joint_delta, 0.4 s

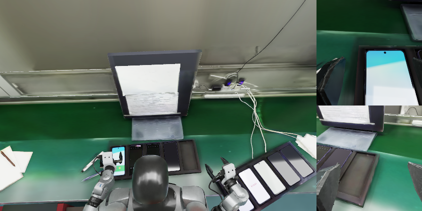R joints 16 -15 -70 -39 24 47 80, 168 -276 171, 88 39 -26, 39 -92 -7, 80. L joints 25 49 9 -40 -55 23 26, 254 239 73, 90 5 -43, 7 -100 1, 79. Camera -113 -19 1086, 56 1 -83, -1 -100 -2

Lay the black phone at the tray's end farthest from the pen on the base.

L499501499502509491503501
